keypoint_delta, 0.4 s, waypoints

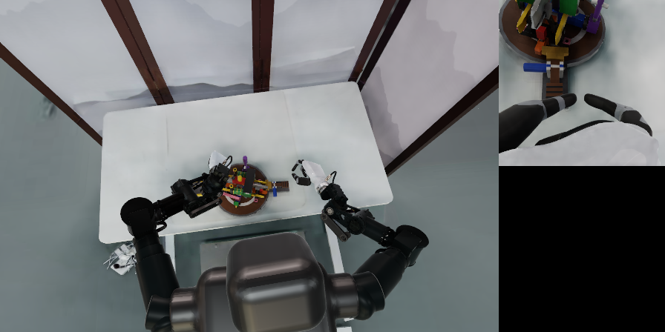R 152 1139 412, -72 68 12, 1 -17 98, 8, tips -28 136 181, -34 162 188, -34 130 137, -57 133 135, -75 133 133. L -138 1137 406, -19 97 -17, 48 25 84, 9, tips 45 134 179, 52 160 187, 48 129 136, 70 130 131, 89 132 128. Camera 1244, -1 93 36, 100 2 0

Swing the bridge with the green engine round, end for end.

R499501499500499504500501495t500500500i500500500 L496501492500498495506500502t500500500i500500500r500500500
